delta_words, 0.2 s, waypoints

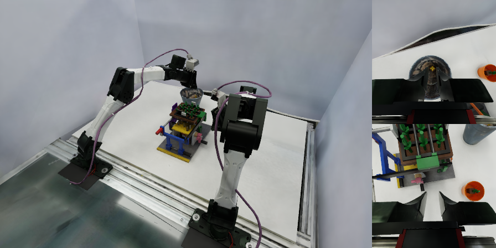R 129 570 685, -64 58 50, 63 1 78, 34. L 44 552 1037, 66 47 58, 68 -6 -73, 23. Camera 692, -1 63 77, 100 1 0

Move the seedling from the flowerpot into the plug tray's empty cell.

R right 26 down 11 away 20 tipnear 7 cw 10 tipright 2 open 1 L right 0 tipaway 0 open 1
